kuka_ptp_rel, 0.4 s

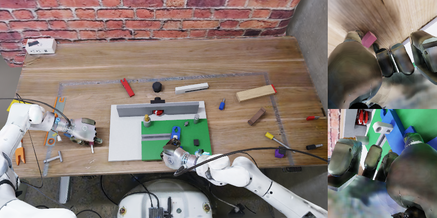R joints -58 -53 -32 -136 -105 36 14, 396 -43 56, 49 -8 -87, -17 -99 -1, 33, tips 41 -140 240, 42 -185 242, 32 -140 150, 53 -143 142, 67 -149 120. L joints -4 61 81 -65 104 -53 59, 462 319 10, 0 0 -100, 19 -98 0, 31, tips -7 146 238, -7 189 237, 4 149 142, 22 154 132, 41 162 118. Camera 0 22 1123, 48 -2 -88, -5 -100 0

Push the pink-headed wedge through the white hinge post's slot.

R: GRIP(0.0)
L: PTP_REL {A1 0.00, A2 -0.04, A3 0.03, A4 0.06, A5 -0.01, A6 0.09, A7 -0.01}
L: GRIP(22.9)
L: SET_thumb({thumb_x 1.4, thumb_y 3.2, thumb_z -1.5})
L: SET_index({index_x 1.2, index_y -4.5, index_z -1.3})
